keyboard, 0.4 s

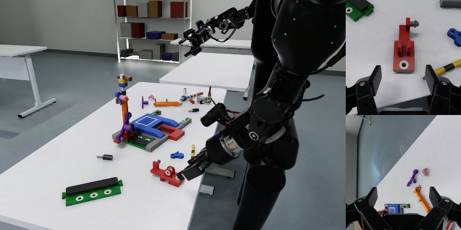R 48 218 1372, -81 52 -27, 37 81 45, 87. L 37 417 576, -62 71 34, 49 0 87, 66. Camera 470, 0 40 92, 100 0 0

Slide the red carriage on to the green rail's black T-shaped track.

L> a3 f6 w3 x1
